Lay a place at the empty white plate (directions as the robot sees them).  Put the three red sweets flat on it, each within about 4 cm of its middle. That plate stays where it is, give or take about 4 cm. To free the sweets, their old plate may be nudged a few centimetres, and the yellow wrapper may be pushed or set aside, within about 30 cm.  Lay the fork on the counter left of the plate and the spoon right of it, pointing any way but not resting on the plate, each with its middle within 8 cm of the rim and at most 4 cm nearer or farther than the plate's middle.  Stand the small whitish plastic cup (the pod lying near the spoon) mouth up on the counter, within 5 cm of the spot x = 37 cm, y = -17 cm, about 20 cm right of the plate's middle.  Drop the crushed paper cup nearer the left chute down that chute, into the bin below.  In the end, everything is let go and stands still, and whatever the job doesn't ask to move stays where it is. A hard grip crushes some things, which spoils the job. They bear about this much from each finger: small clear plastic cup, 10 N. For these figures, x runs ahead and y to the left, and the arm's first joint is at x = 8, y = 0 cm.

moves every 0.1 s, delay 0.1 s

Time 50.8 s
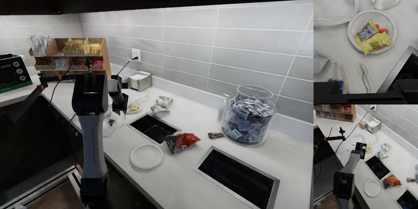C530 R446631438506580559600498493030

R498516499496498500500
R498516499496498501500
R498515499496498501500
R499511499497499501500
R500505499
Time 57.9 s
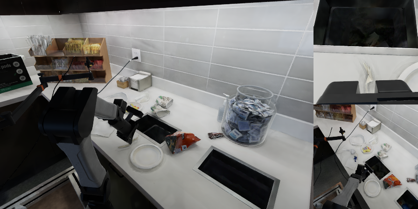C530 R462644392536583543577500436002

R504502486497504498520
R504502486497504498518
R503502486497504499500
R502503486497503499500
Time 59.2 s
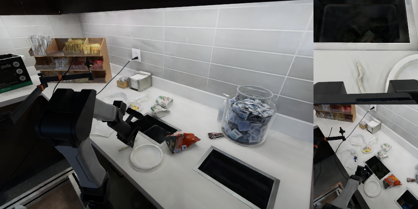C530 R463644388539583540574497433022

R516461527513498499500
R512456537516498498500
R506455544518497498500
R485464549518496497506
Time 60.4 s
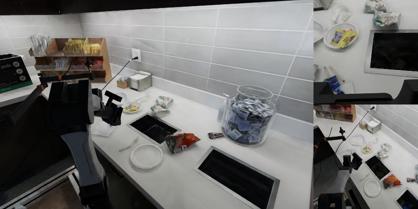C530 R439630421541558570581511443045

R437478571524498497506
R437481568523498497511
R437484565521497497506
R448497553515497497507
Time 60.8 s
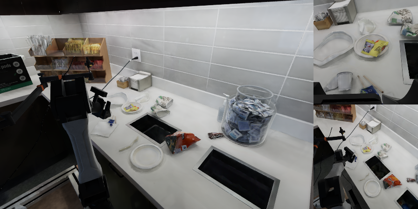C530 R420628439540543581584517449058

R458509542510497496500
R475517527505498496500
R486521518502499496500
R491514512
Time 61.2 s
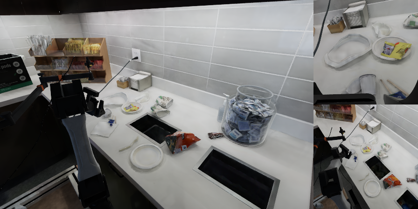C530 R409632449540537584586517452061

R491505511503499499500
R490499512504499500500
R489498512504499500500
R489499512504498500500
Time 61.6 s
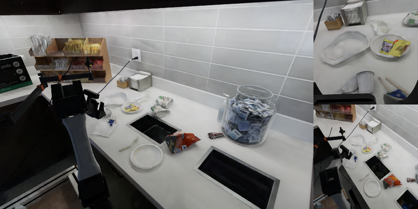C530 R410635449541537583586514451061

R489500511504498500500
R490502508503498500500
R493502505
R496500503
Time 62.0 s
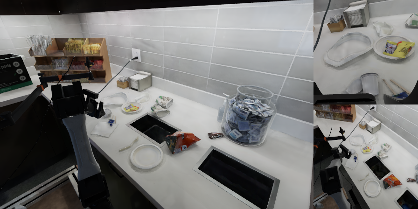C530 R408635452540535585587515453061

R499498502
R500498501
hold
hold
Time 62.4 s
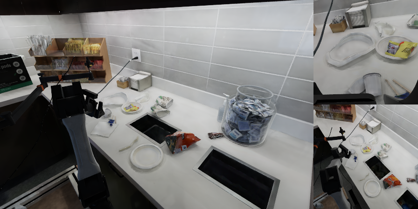C530 R407635452540534585587516453061

hold
R503500509501496500500
R505500519502492500500
R512505528502490500500
R520511535502490500500
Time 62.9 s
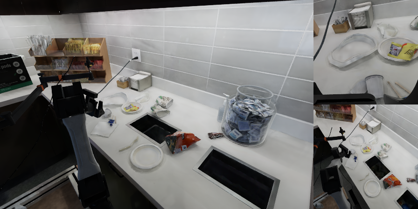C530 R407634455537532587589516456061

R520519527499492500500
R513524516497494499500
R501525505496494499500
R494523501496494499500
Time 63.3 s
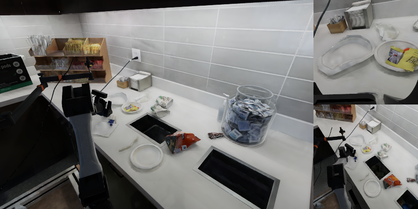C530 R416640462536533588590515458061

R492515500497495500500
R494508500499496501500
R494501501500497501500
R494497501501497502500
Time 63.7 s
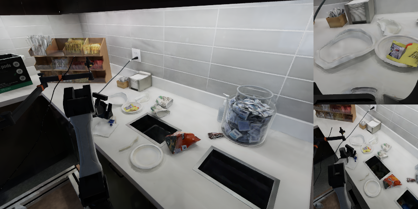C530 R416644462534534588591513460061

R494498500500497501495
R494499500500497501495
R495499500500497501495
R494499500500497501500
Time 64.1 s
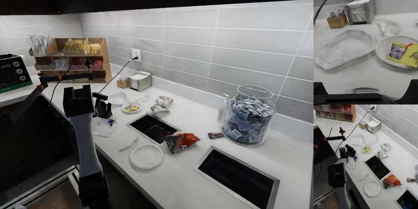C530 R416644462534534588591513460055

R494499500500497501495
R494499500500497502495
R495499500500497502495
R496498500
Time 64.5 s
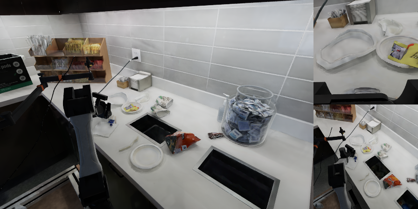C530 R415644462532534588591514461049

R498498500500499501495
R499498499500500500495
R500497499500500500495
R501498499
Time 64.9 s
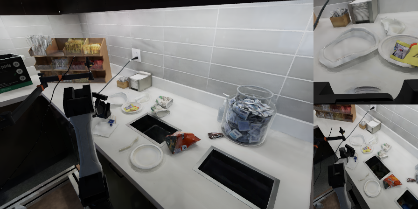C530 R414644462531535589592514462042

R501497499500501500495
R501497499500501500495
R501498499500501500495
R502498499500501500495
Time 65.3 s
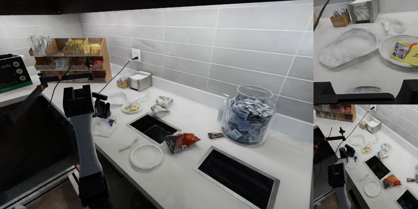C530 R414644462531535589592514463040

R502498499500501500509
R502498499
R501498499
R501498499
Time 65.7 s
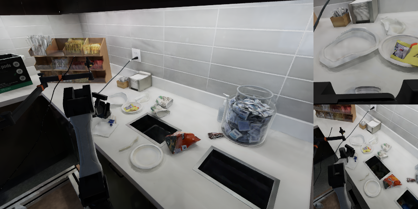C530 R414644462531535589592514463040

R501498499
R502498499
R502498500
R501498500
R501498499
R501498499
R501498500
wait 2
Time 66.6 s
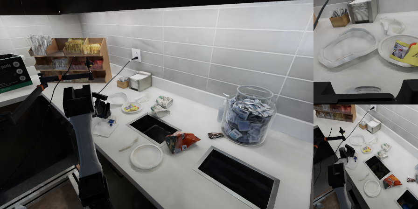C530 R414644462531535588591514462040

hold
hold
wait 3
R499487502502500501500
R499476503505500502500
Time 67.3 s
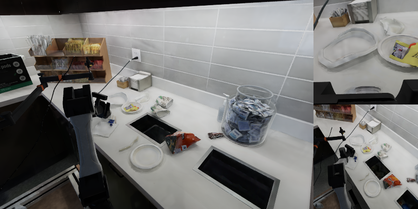C530 R414644462532535588591514462040

R504465498506501502500
R509459494508503503500
R523466478505506502500
R536481463501509500500
